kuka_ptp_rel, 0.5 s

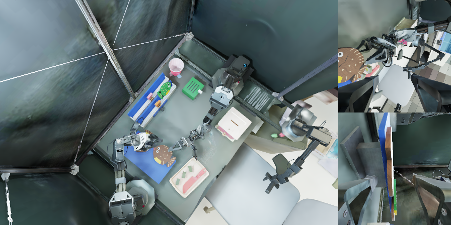R joints 8 39 18 32 -63 -106, 21 129 99, 33 94 1, 2 -1 100, 57. L joints 49 -8 25 -58 85 2, 87 145 262, -62 -59 -52, -20 -53 83, 56. Camera -40 195 1511, 14 -17 -97, -78 -62 -1

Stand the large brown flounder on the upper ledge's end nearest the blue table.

R: PTP_REL {A1 0.01, A2 -0.10, A3 0.01, A4 0.04, A5 0.08, A6 -0.07}
R: GRIP(58.0)
L: PTP_REL {A1 2.08, A2 13.66, A3 -4.95, A4 -11.22, A5 11.16, A6 17.63}
L: GRIP(57.1)
